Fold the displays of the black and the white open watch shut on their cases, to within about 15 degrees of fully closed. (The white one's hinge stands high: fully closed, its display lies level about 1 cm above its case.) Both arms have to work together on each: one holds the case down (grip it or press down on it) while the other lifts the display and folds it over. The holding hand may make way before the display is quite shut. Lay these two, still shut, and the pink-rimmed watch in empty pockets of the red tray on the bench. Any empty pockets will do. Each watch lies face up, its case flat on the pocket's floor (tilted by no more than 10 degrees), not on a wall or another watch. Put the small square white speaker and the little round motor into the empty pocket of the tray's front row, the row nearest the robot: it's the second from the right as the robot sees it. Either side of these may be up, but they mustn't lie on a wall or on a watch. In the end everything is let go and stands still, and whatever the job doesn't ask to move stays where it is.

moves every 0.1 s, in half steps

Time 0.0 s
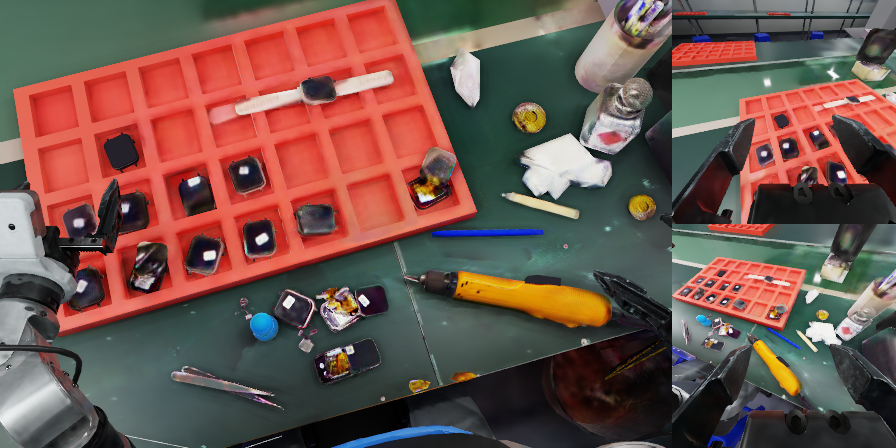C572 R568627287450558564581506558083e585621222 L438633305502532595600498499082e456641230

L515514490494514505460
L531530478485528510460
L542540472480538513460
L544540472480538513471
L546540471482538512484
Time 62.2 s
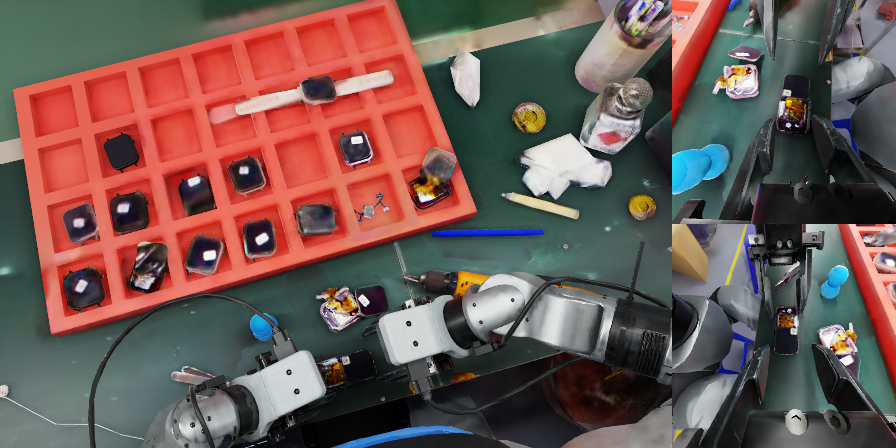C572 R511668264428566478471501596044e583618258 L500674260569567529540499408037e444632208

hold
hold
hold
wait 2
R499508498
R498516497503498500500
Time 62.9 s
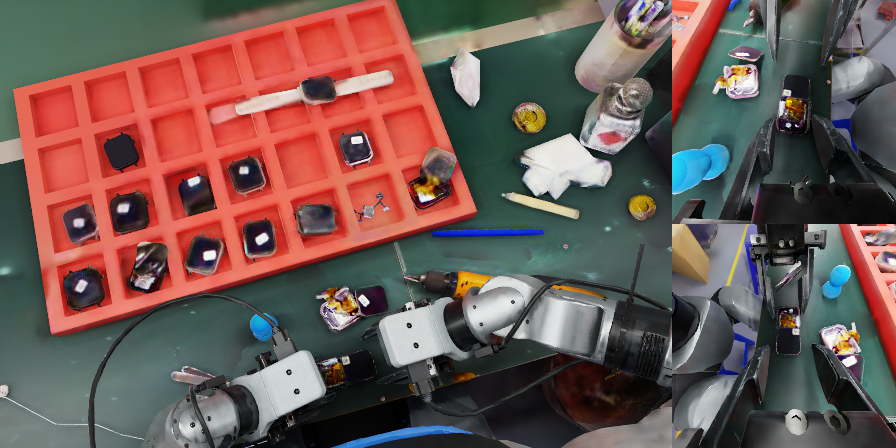C572 R511668264428565477471502596044e583618257 L500674260569567529540499408037e444632208

R496524495
R496526495
R496524498
R496520498
R498516497
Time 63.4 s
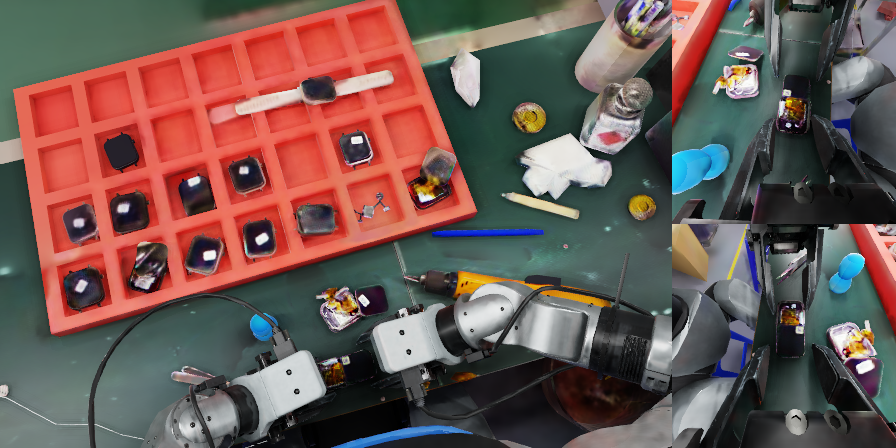C572 R510673263428566477470501596044e581621257 L500674260569567529540499408037e444632208

R499514498
R500508500
R500506500
R499502498500498500486
R499502498500498500486
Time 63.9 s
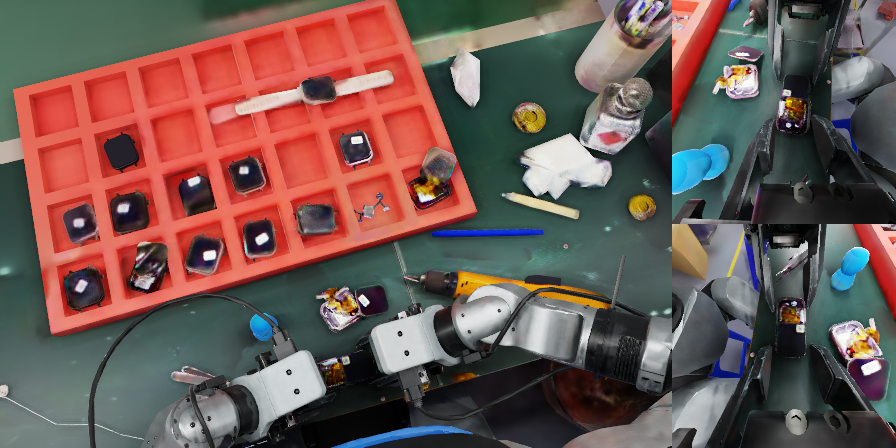C572 R510674263428566477470501596036e580622257 L500674260569567529540499408037e444632208

R499500498500498500492
hold
hold
hold
R500496500
R500492500
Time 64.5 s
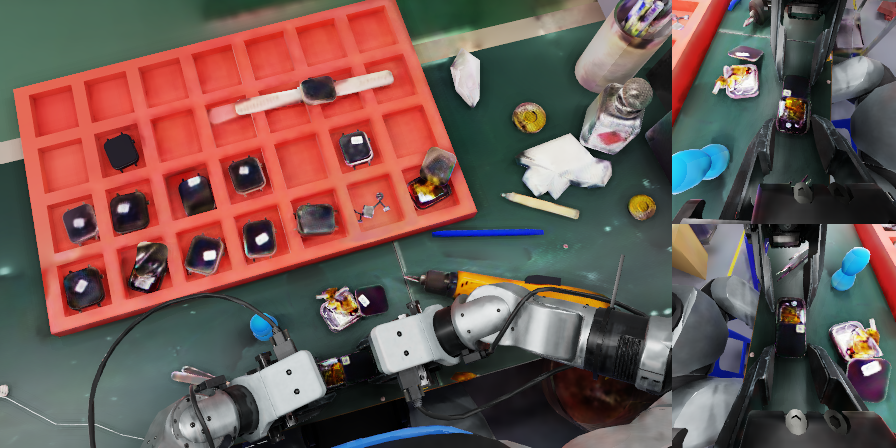C572 R510674263428566477470500595033e580622257 L500674260569567529540499408037e444632208

R500486500
R500482500
R498478501
R496478501
R493480501
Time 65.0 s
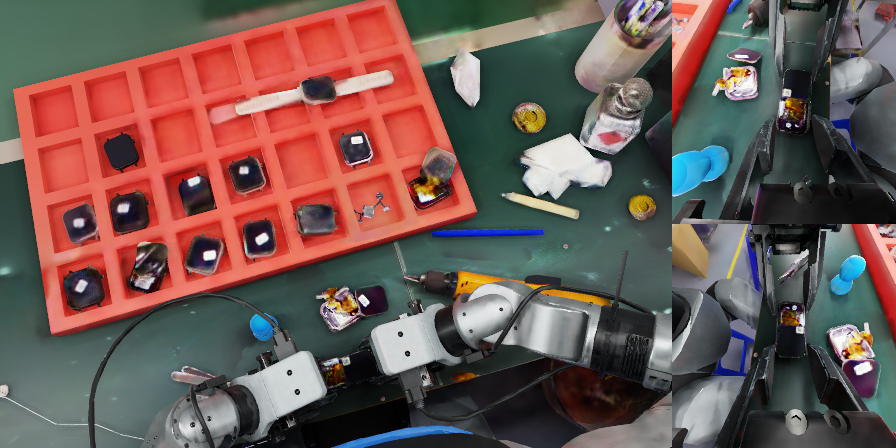C572 R510672263429567477469500595033e581621257 L500674259569566529539499408037e444632208

R492480499
R489480499
R489480499
R488480497
R485480497
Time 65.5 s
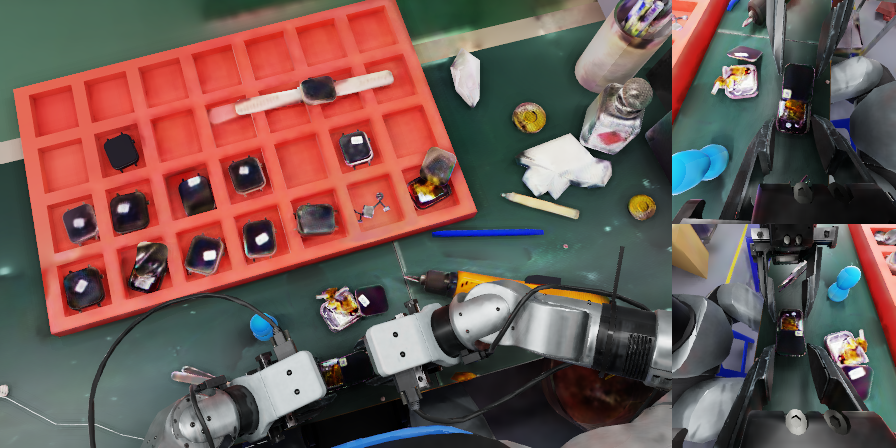C572 R509669262430567477469501595033e581620258 L500674259569567529539499408037e444632208

R482482496
R482484496497500505500
R477484493498502507500
R471484492496502508500
R466488489498502507500
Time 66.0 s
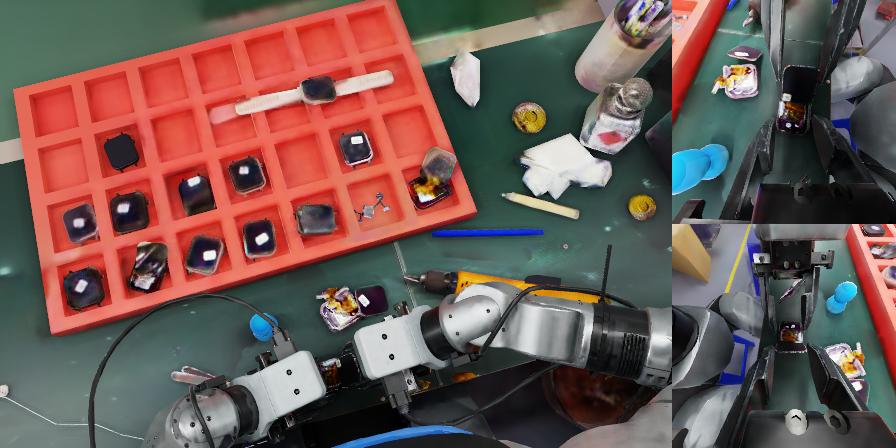C572 R505667261428565476469501595033e579621259 L500674259569567529540499408037e444632208

R467496490497502505500
R470504491
R474512493
R481514495
R488514497e487520493
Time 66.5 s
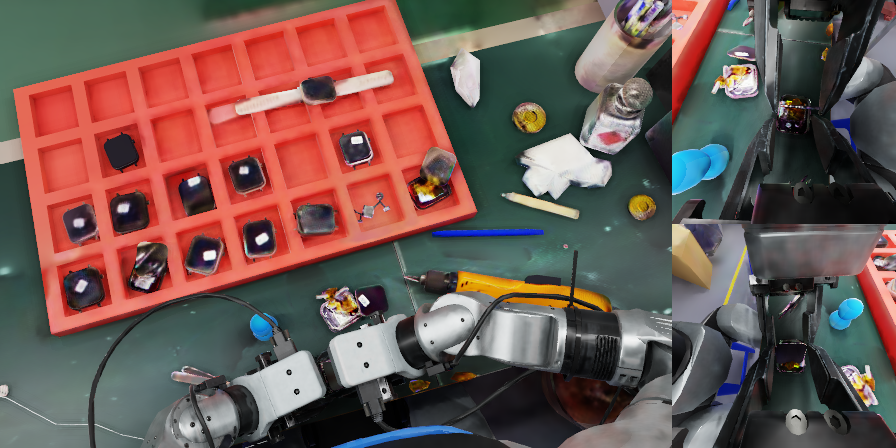C572 R499668259426563475470501595033e576626260 L500674259569567529540499408037e444632208

R494510499e493514491 L500500500500500500514
R498508501 L500500500500500500510
R498508501 L495490497500502500505
R500506503 L489480493
R501506502 L484472492
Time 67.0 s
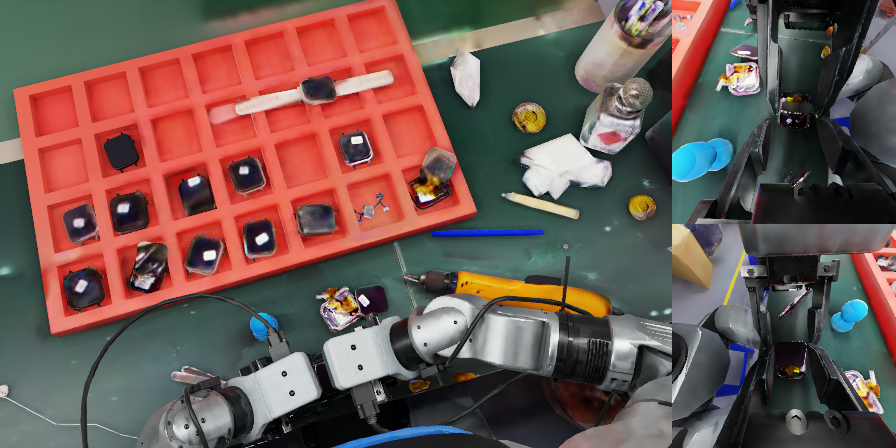C572 R497668259426563475469501595033e574627259 L498673259568567529539499408046e443631207

R502506503 L484470492
R501506502 L490478497
R501508502502500496500 L492476496502504493461
R501510502504500492500 L488474494503508490461
R500512500506502488500 L484470492504510489476
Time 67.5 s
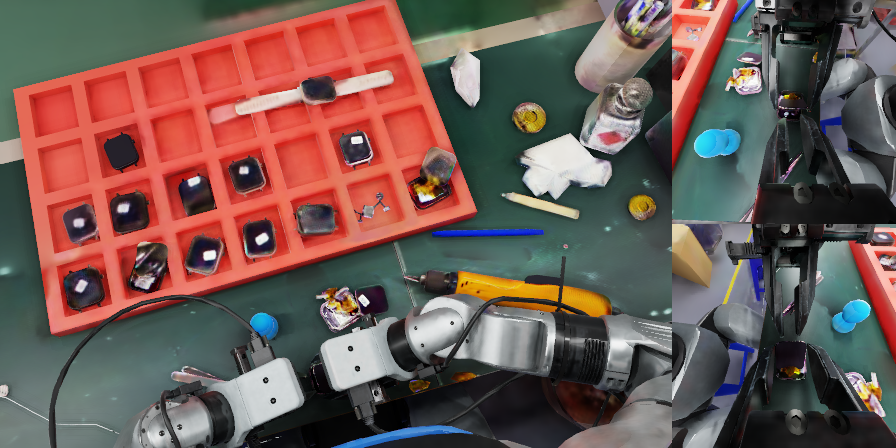C572 R497669258427564476469501595033e573628259 L495668257571565527537499407009e441627205

R501510502504502489500 L486474498505508491495
R501514502503502485500 L491480502504512486500
R501516502505500481500 L495486507506516482500
R504514502505502483514 L507492509505512483500
R507510502504502492514 L521494511506506485500
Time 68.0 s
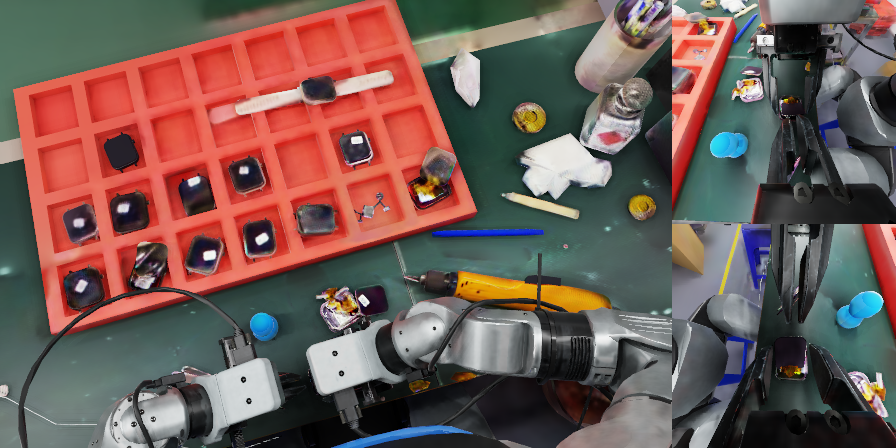C572 R497672259434572478470501595041e571629261 L494665258579556523528499404004e440626205

R503502500502500499509 L529496510503502488500
R506500501500502503500 L526506507501500494500
R512502503500506503500 L522514508
R515502506501508504500 L511526504498500504500
R512500511501508504500 L501532502498500507500
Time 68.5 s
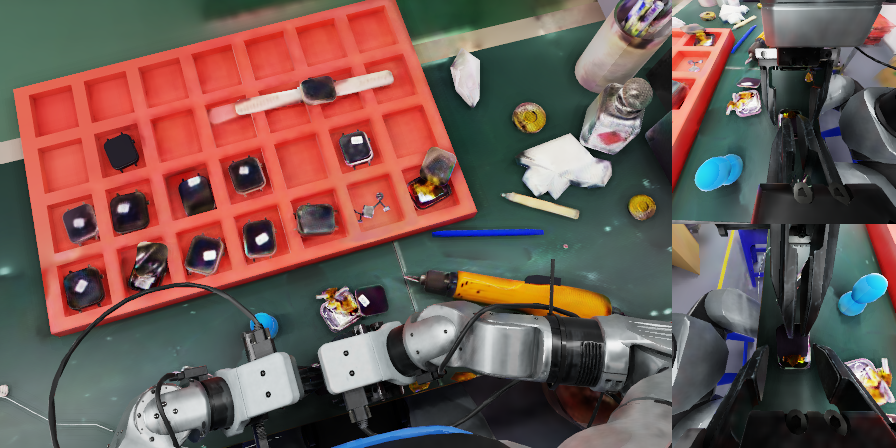C572 R500673259434572480473502596046e573628260 L499667259582553523528498404004e443630207

R509498508501506504500 L496534498497500510500
R505498506 L497530500498500507500
R500496503 L497530500
R497496502 L498520501
L498510501
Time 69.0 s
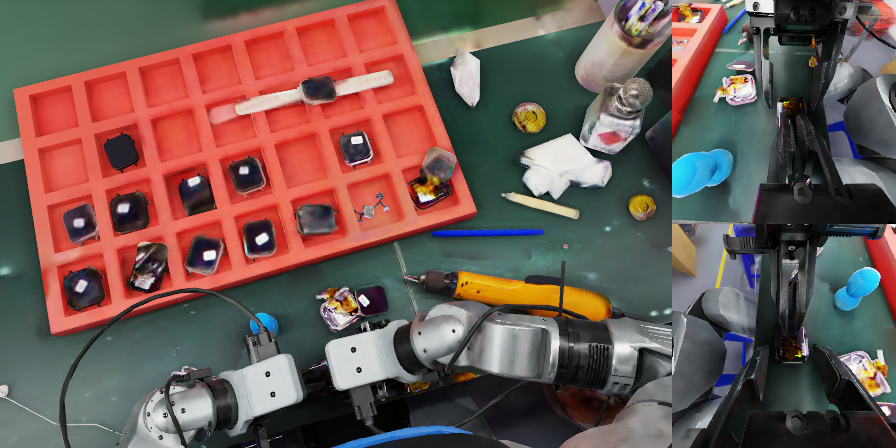C572 R501673260433572482475501597046e574628259 L499672259580556522528498404004e444631208

L500494500
R497496500 L497486500
R497498500500500500500 L493484498
R497498500500500497500 L488486497
R497498500501500494500 L485488497
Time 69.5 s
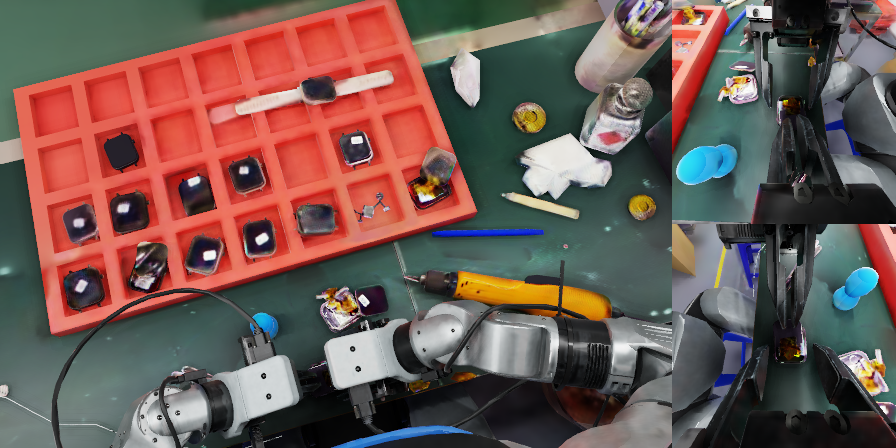C572 R501673260433572483476501597046e574628259 L497671258579557522528499404004e443630207

R498498497502500493500 L486486498
R499500496502500493500 L489486499
R498500494501498494500 L490488497
R498500497501498494500 L490490497
L490490497
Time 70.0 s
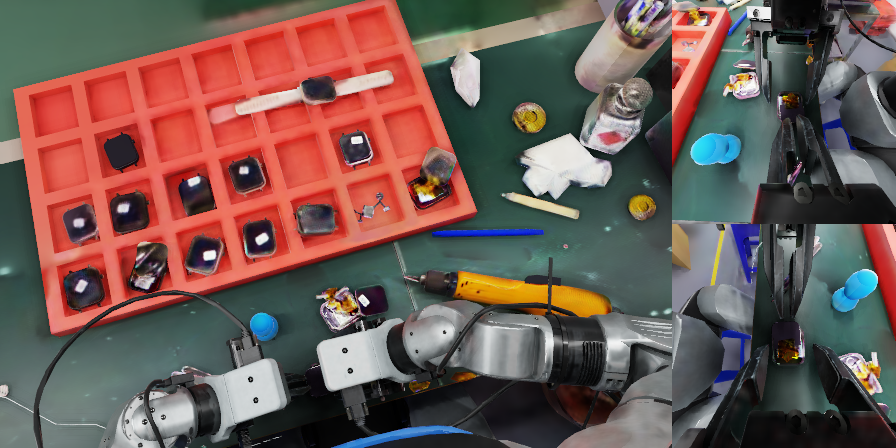C572 R500673261436575484475499597046e572628260 L495669257579557522528499404004e441628206

R499502496499500496500 L490490500
R499502496499500496500 L490490500
R498500497501500494500 L492490499
R499500498501500494500 L490490497
R499500498501500494500 L490490497
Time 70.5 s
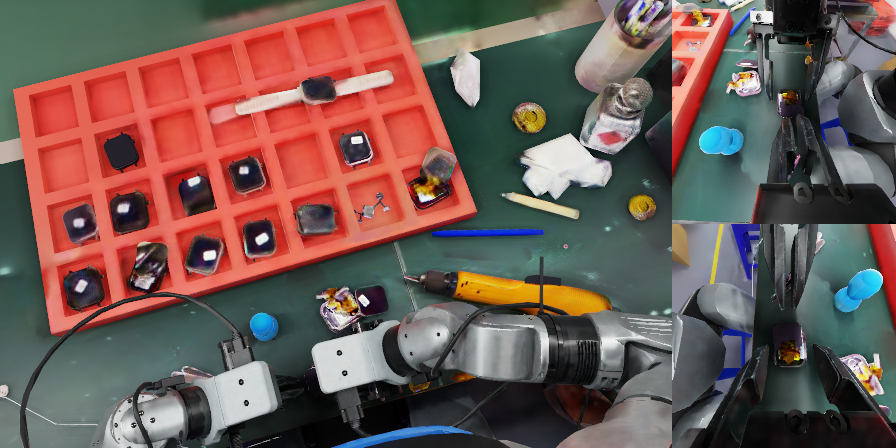C572 R500673260439577484475500597046e571629261 L493668257579557522528499404004e440626205

L489490499
R499502498501500494500 L489490499
L493492501
R499500498503500485500 L496494501
R500500500506500475500 L497496502
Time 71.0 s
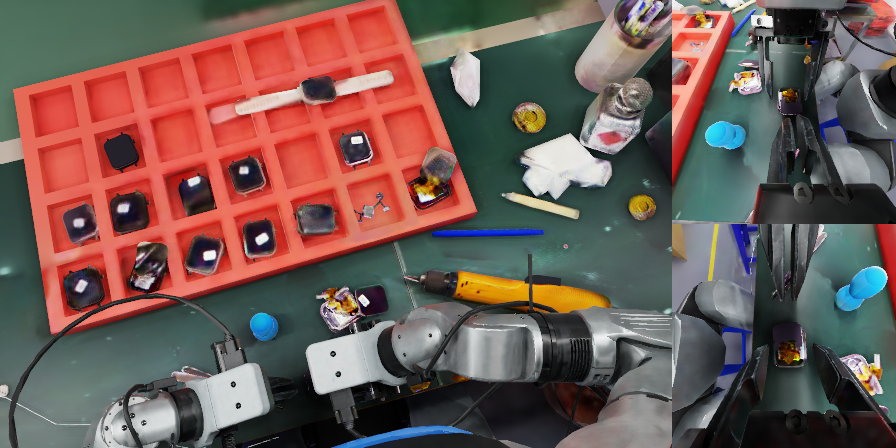C572 R499673260443581485475500597046e569629263 L491667256579557522528499404004e440625204

R502500499505500478500 L498496501
R510506500502502486500
R508506501501502494500
hold
hold
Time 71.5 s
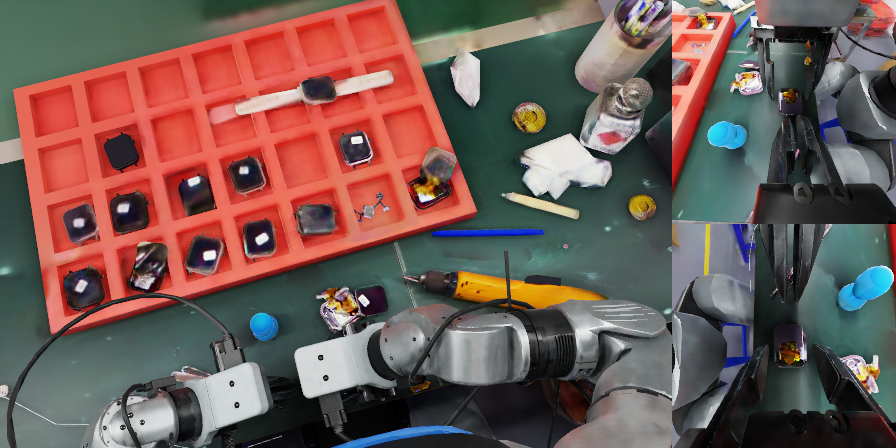C572 R499673260449585487475501597046e565630265 L491666257579557523528499404004e440625204

hold
hold
R500502500502500499493
R500504500502498499493
R498504501500498500482
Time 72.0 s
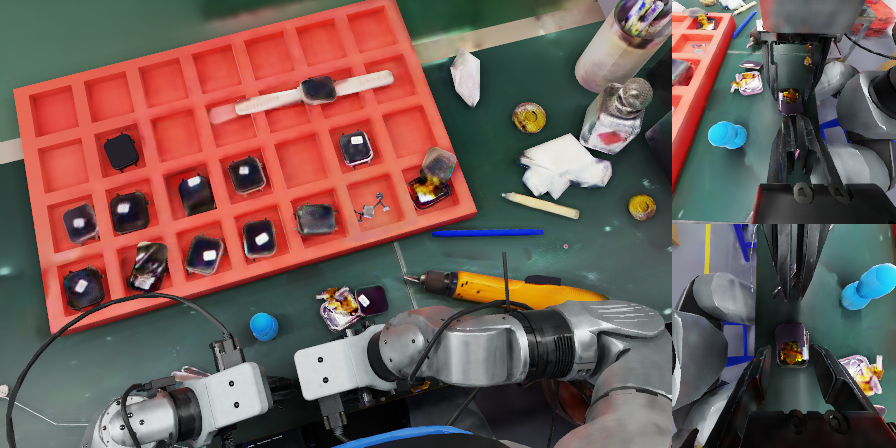C572 R499673259450585486475501597038e565630265 L491666257579557523528499404004e440625204

R498502501500498500485
R500502503500500500490
R500502503500500500490
R500500503500500500490
R504490505
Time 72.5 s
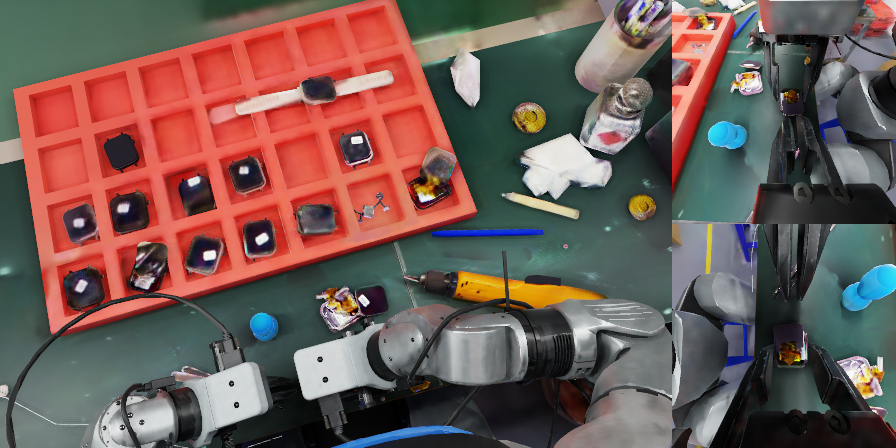C572 R499673259450585486474501597036e565630265 L491666257579557523528499404004e440625204

R508478504
R509474505
R510470503
R510468503
R510470503
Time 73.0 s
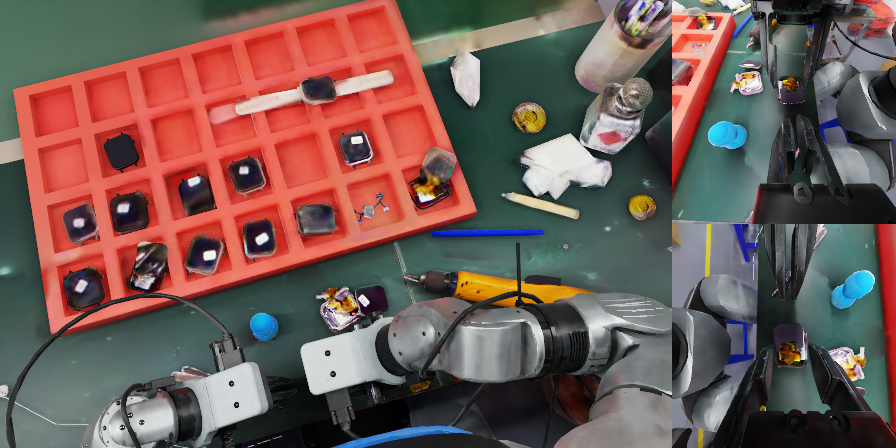C572 R501668261449585486475501597036e566629266 L491666257579557522528499404004e440625204

R506482501
R503492500
R500496500
hold
hold
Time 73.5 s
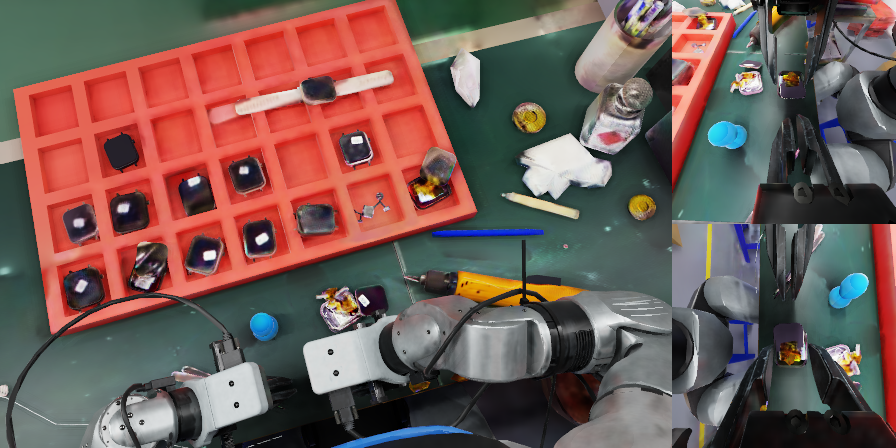C572 R502667261450585486475501597036e566628266 L491666257579557522528499404004e440625204

R500496500
hold
hold
hold
hold
R501492502502504499490 L491492505499498506500
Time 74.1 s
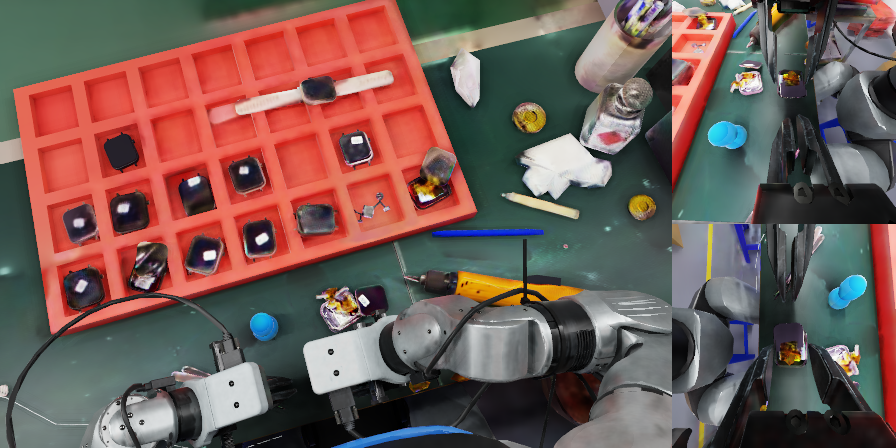C572 R502666261449585486475501597036e566628266 L491666257579557522528499404004e439624204

R500482500502510499490 L483484508497498510500
R500476500500512500490 L480478513497496510500
R501476502500514500490 L480476516497496510500
R504482502500512500490 L481480515498496507500
R502486503500510500490 L481478515496496508540
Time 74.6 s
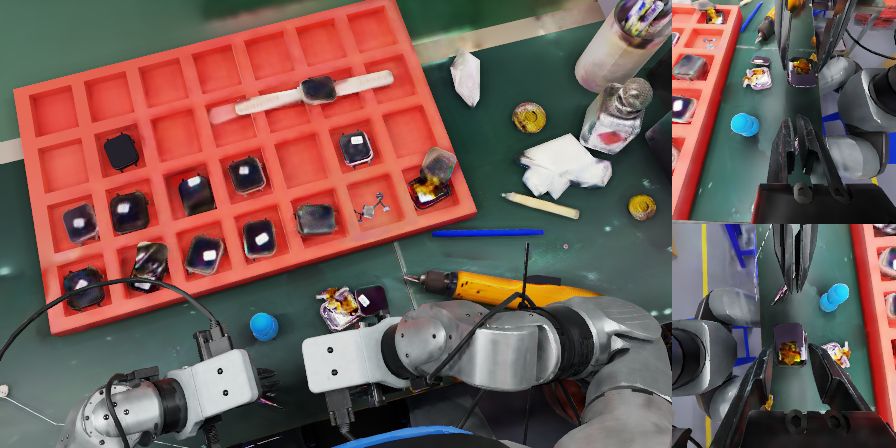C572 R501662261448585490482500598036e563631265 L487663259575563522530498405004e437621206

R505492506499508498490 L481478515496494508540
R504494505499508498490 L480478516497494510533
R506492513499512498490 L485482517497494510514
R508488519499514498490 L486484518499496508505
R508490519499514498490 L491488515499496506500
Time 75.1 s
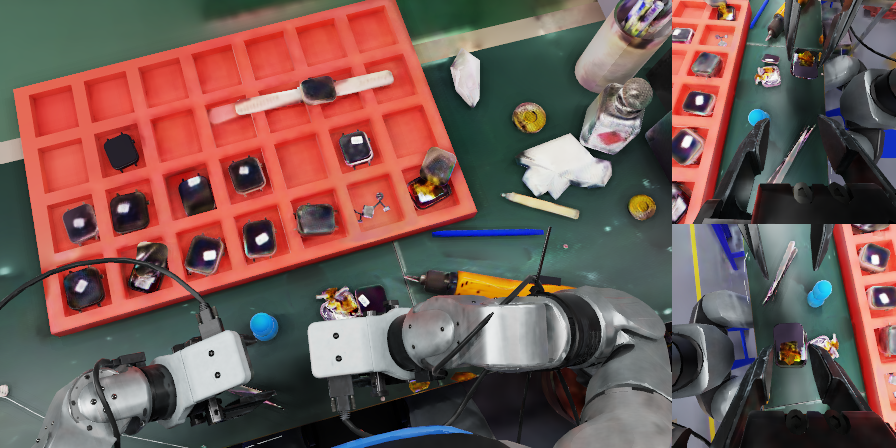C572 R503659264448585496490499599036e563629267 L484658262570568523533498406050e435618209

R508494519496514498490 L492492512
R509498524497516500490 L493494511
R510498533499520498490 L494496512500498503500
R510498535500520500490e519484505 L494496512
R511500530497518500490e519480505 L494498512498498504500
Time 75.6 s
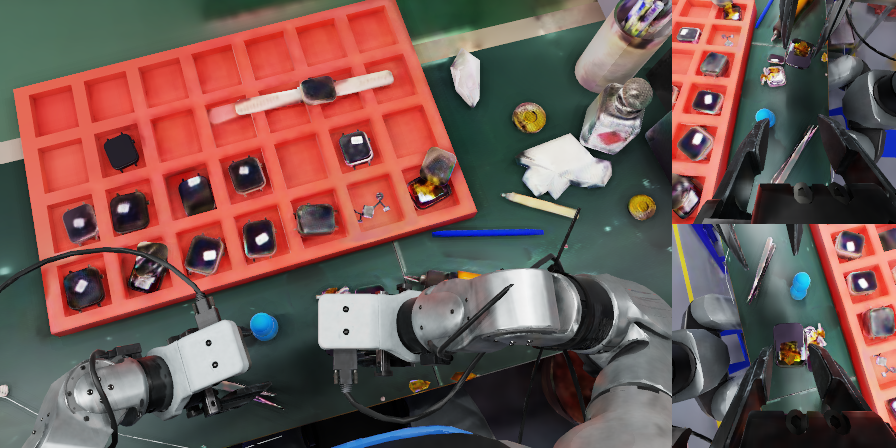C572 R505658269448586501500499600036e565627268 L483657264568569523534498406050e434617210

R508500532498518501490 L497498510
R504500530497518502490 L500498513498498504500
R506500536498520501490 L503498513498498504500
R510500535498520501490e518480504 L501498514499496506500
R510502535498520501490e519476505 L500498513
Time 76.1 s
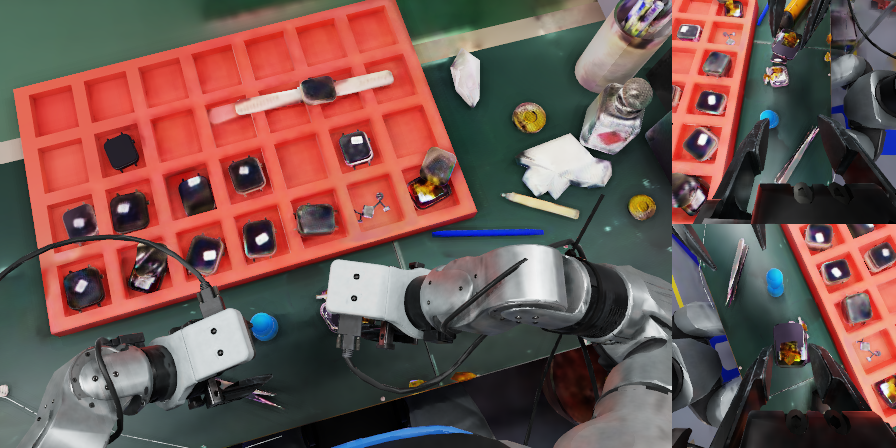C572 R507658277449586508515499599036e569624268 L483656265566572522535497406050e434618214

R507502525498516501490 L500498513
R500500523497514502490 L501498514500498503500
R508500529498516501490 L504498518498498504500
R509500537498520501490e513478507 L502498519499496506500
R511498540501522502490e513476507 L504500518498496504500
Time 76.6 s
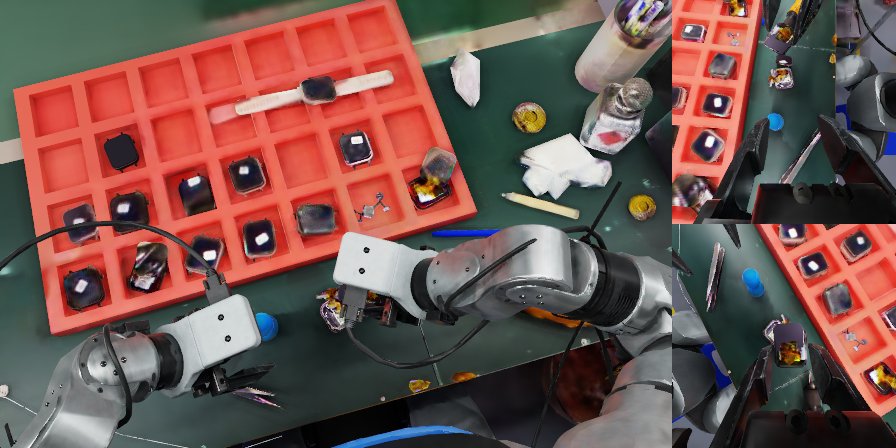C572 R509658282450585513524499597036e571621269 L484656268564574522535497407050e434619217

R510500535498520501490 L502500519498496504500
R504500525497516502490 L502498516
R506500531498516501490 L500500516499496506500
R509498537501518502490 L502500519498496507500
R508498539501520502490 L507500522498496507500
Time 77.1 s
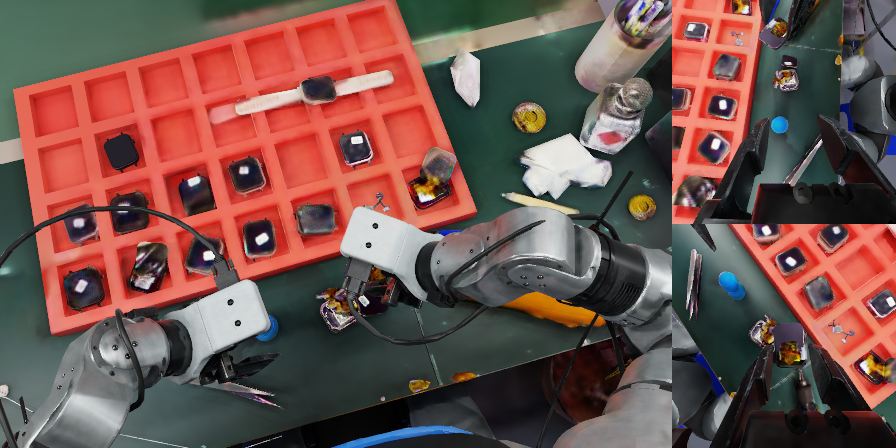C572 R511659289452586518536500593036e572619270 L485655271561576522537497407050e435620222

R509496541501522502490e504488505 L506502521498496507500
R511498540501522502490e505486506 L505504519498496507500
R506498531501516502490 L501502517499496506500
R508500529498516501490 L502502519499496506500
R510498535500518500490 L503502520501494507500
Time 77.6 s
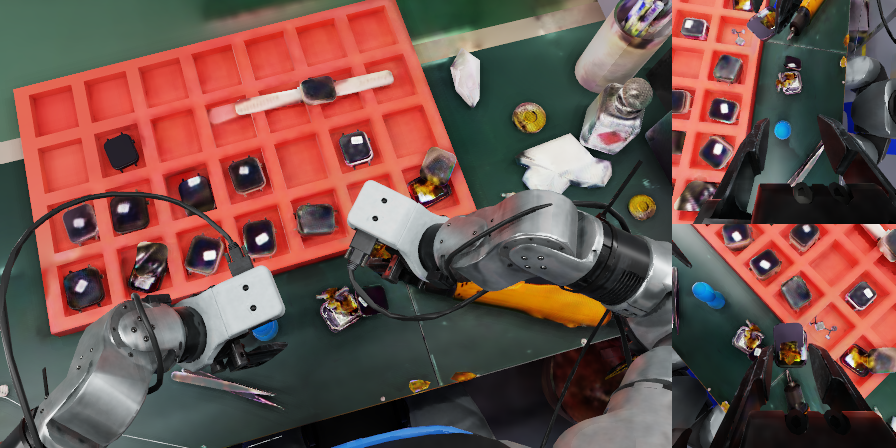C572 R513659295455586524547500588036e573618270 L487656274558579520538496408050e436621228

R511496540501520502490 L506502521502496506500
R509494544501520502490 L503504520501494507500
R508494542501520502490 L505502522501496507500
R506494533501516502490 L502500519502496506500
R508496532501516502490 L501502517501496504500
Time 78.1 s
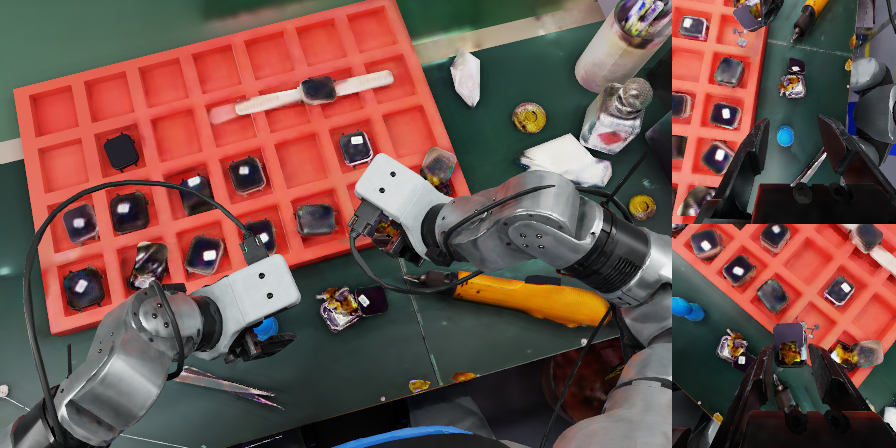C572 R515659301458586529557500582036e572617271 L489657275555581520539495408050e438622233

R509496537502518503490 L502502519502496506500
R511494543502522503490 L505500522502496506500
R509494544502522503490 L503502520502496506500
R511494543501522502490 L502502522502494506500
R507494535501516502490 L501500520502496506500
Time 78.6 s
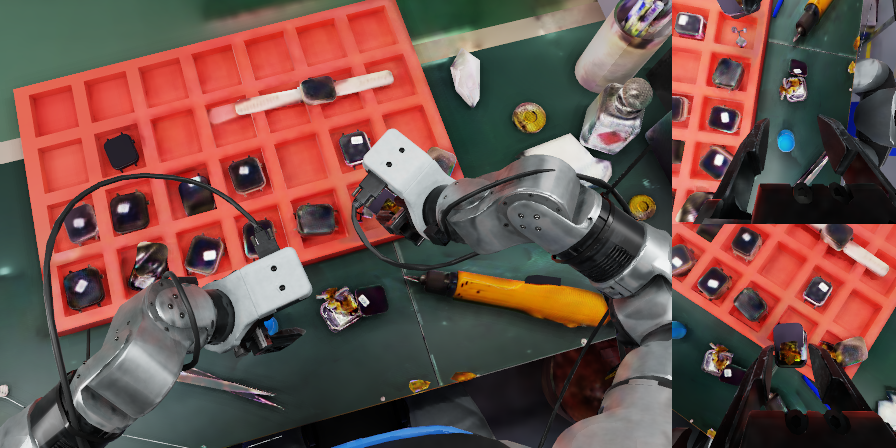C572 R517659307462586534566500575036e570618272 L491658277553582519540495409050e440623237

R509494534501516502490 L499498518504496505500
R509494537501518502490 L498500517504496505500
R511492543502520503490 L501500517505496503500
R511492543502522503490 L501498517504496505500
R512492544502522503490 L502498519505498506500e502490516
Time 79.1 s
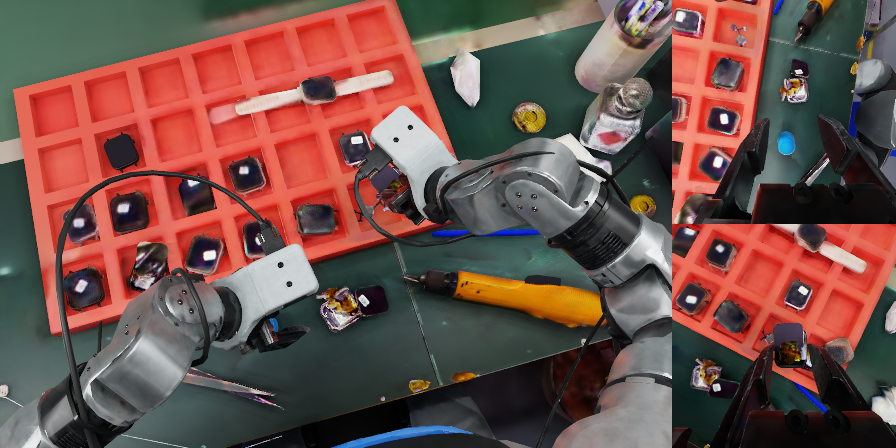C572 R519659314466586538575500566036e569618273 L492658278551584519542495409050e441624239

R507492535501518502490 L501498517505498503500e500488513
R509492534501516502490 L503500510502498503500
R510494535501518502490 L505502509
R512494541504520502490 L506502511
R512492544504522502490 L507500512502498503500
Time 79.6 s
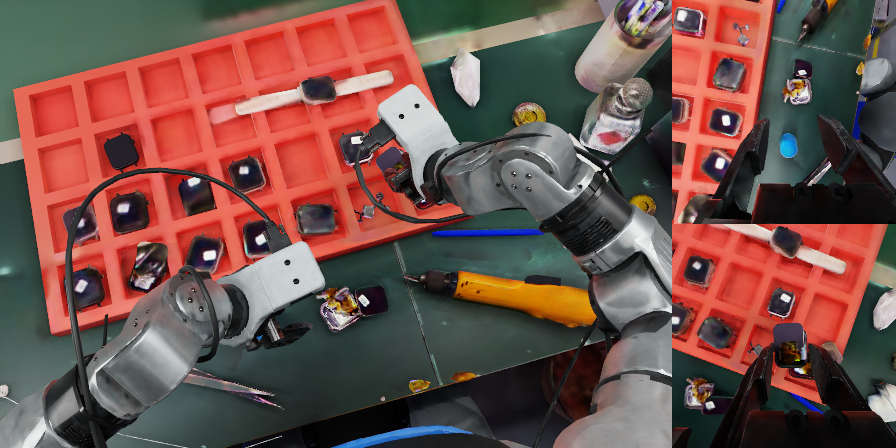C572 R521660320471586541582500558036e566617275 L493659278549585519542496409050e442623240

R513490546504522502490 L507500512
R513492538503518500490 L504500512
R514494537503516500490 L505502509502496506500
R514494540504518499490 L509504508502496506500
R514492543504520499490 L512506506501496507500e513498520
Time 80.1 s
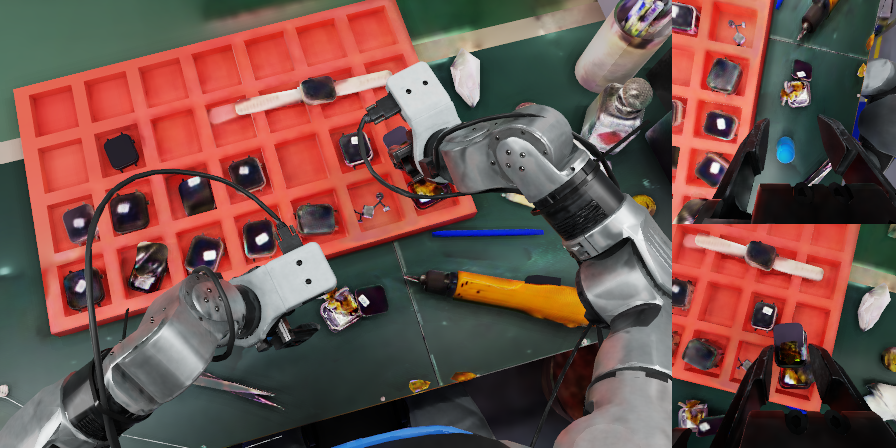C572 R522659326475586544587500549036e564617277 L495661278547586519544496410050e444625242

R514494543503522500490 L511508507501496507500e512496518
R518494545503522500490 L514508504501498507500
R514494537504518499490 L511506504
R511494530504514499490 L511510504501496507500
R509496524504510499490 L515514503500496510500
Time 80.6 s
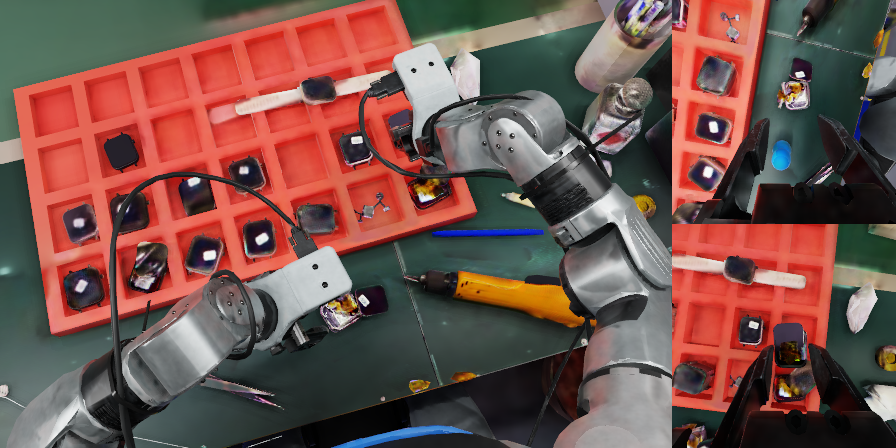C572 R524660332481586546592500538036e560616278 L497663278543588519545497411050e447626245

R509494524504510499490 L520516499499494511500
R509494524504510499490 L514518499499494511500
R505496522503508500490 L518516494496496508500
R505494519503506500490 L513510497498498507500
R504496515503506500490 L507502502
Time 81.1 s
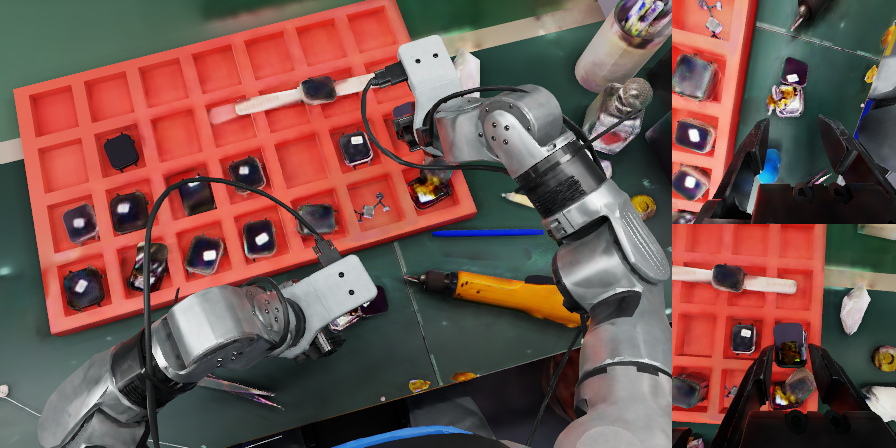C572 R525661335484586548595500533036e558616279 L501667276536592518548498412050e451627249

R503496513504506499490 L504498505
R503502513504506499490 L505496506
R504506512504506499490 L505496509e490476510
R505510509504506499490 L503496510e487472513
R505512506502506499490 L505498503
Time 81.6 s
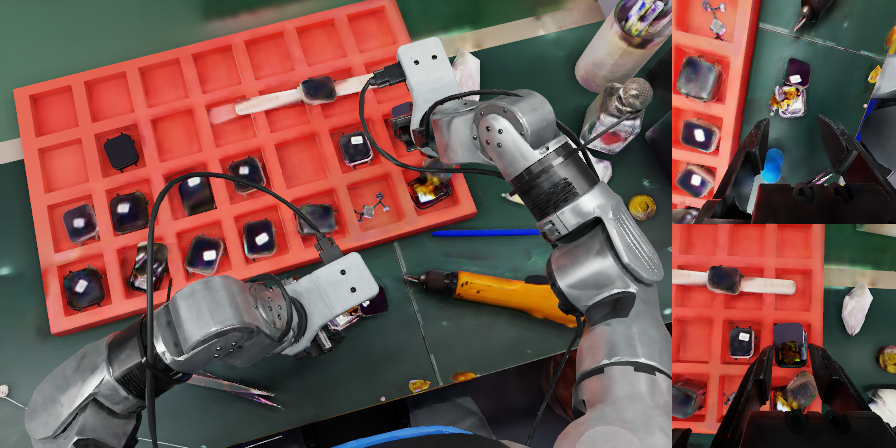C572 R525663336484586549595500530036e558616279 L501667276535592518548499412050e450624251

R506512508502506499490 L504500499
R506508508503506498490
R505504509 L498498504e486472508
R503504508 L498498504e485466510
R505506506
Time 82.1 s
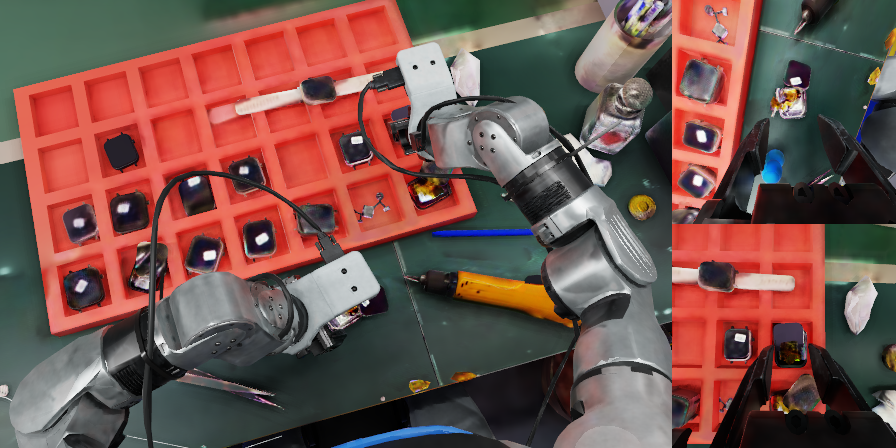C572 R525665336486586549596500528036e557618279 L501667277536592519547500412050e449620252

R505508506 L502504496
R505504506
R505504506 L497500502e489476506
R504506505 L498498504e491474507
R505508506
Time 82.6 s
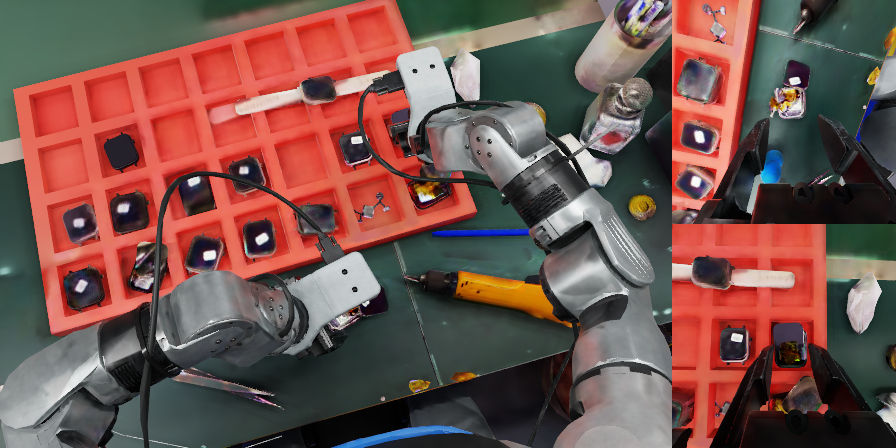C572 R525667336486586549596500528036e557618279 L501667277536592519548499412050e448618252

R502508506
R505508506
R505508506
R505506506
R505504506 Le495484504
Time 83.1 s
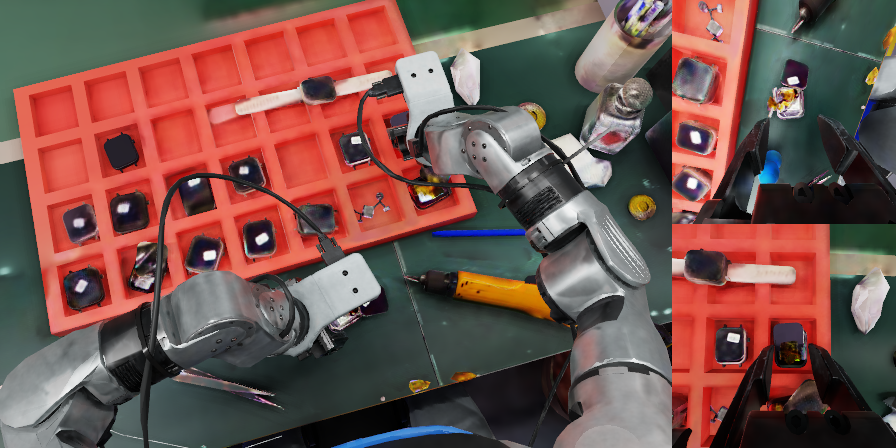C572 R525669336486586549596500528036e556619278 L501667277536592518548499412050e448618252

R505502506 Le495484504
R504500505502500499514
R504500505502500499506
R504498505
R504498505
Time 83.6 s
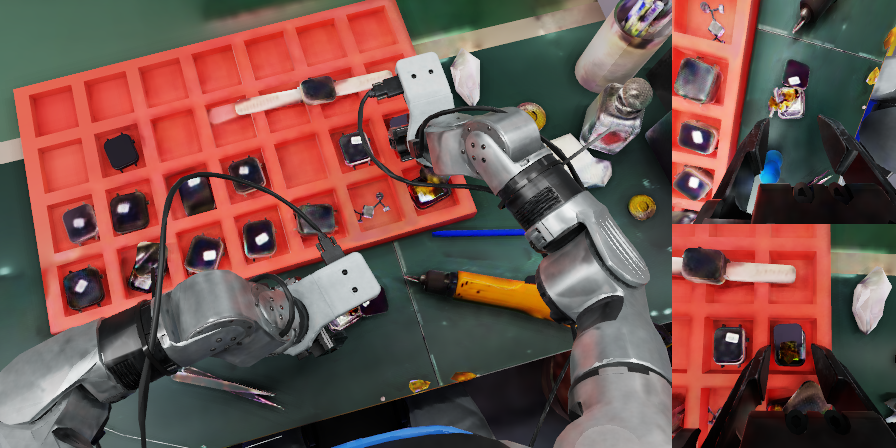C572 R525669336486586549596500528042e556619278 L501667277536592518548499412050e447616253

R504498505
R502498503
R501498504
R500496503
hold
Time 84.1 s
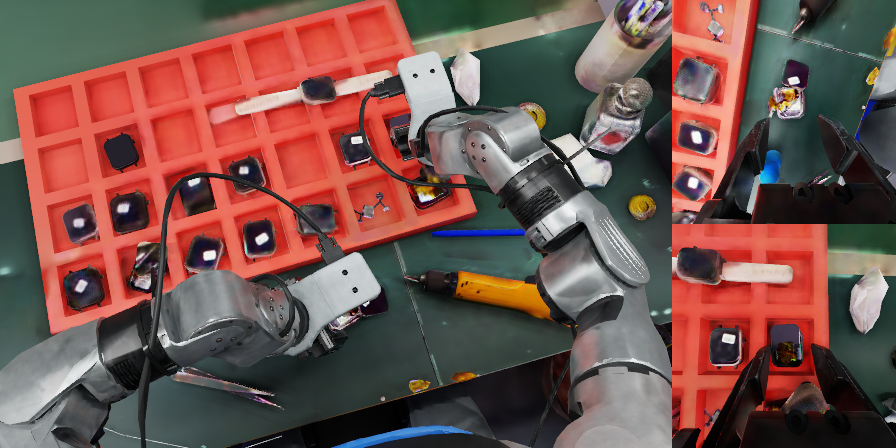C572 R526669336487586550596499528042e556619278 L501667277536592518548499412050e448616253

hold
hold
R497486500 L504512502500498500500
R498476497 L508522504500496500500
R499474496 L509526505
R496474488500494503500 L506522508
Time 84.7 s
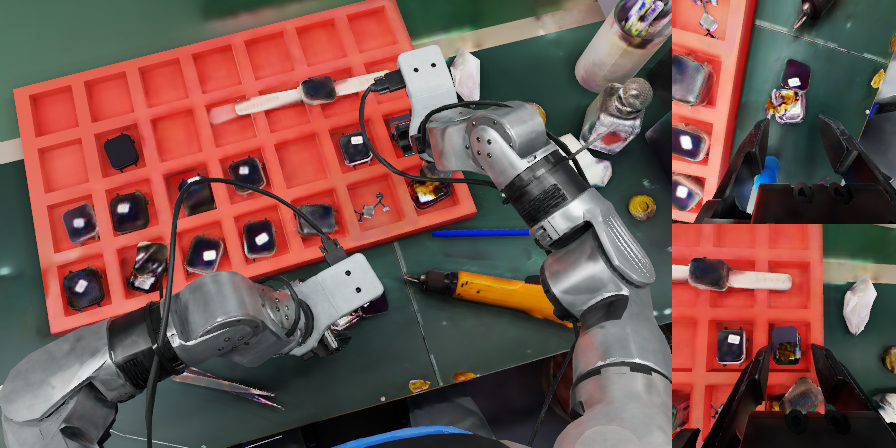C572 R526666336487585551596498528042e557618278 L502670277535592519550499413050e449618253

R495474484500488503500 L506520508502498499500
R494476479499486506500 L507518505
R493484472498482504500 L508516504
R492484468498480507500 L507514502
R491484469499478506500 L507512502
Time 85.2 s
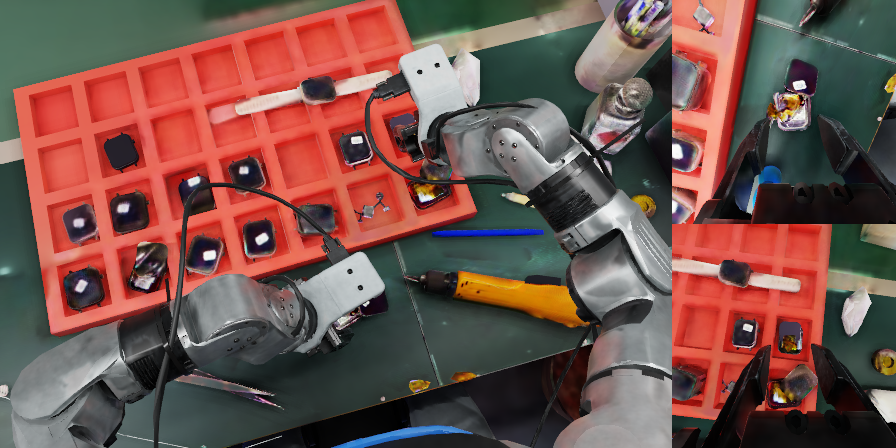C572 R525660333479584550592499540042e562617277 L503673278535592519551499414050e450619253

R490488467498478507500 L506510501
R490492465499478506500 L506508501
R490494462499476506500 L506508501
R492498471498484504500 L506506501
R493500472498484504500 L504504499
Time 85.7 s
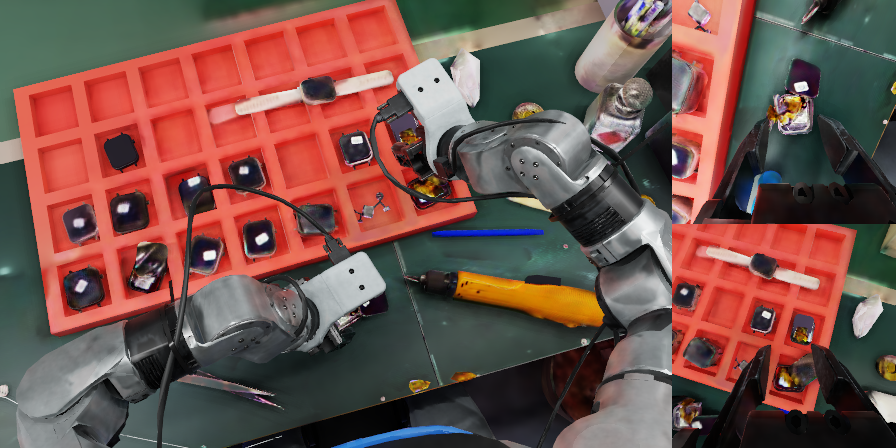C572 R523658327469583547584502553042e568616275 L503675278535592520551499414050e450620253

R495502468498482504500 L503502498
R495500465499478506500 L504502499
R495498474501482504500 L504500499
R496500475501484504500 L502500499501500502478
R496502470501482504500 L500500500501500502478
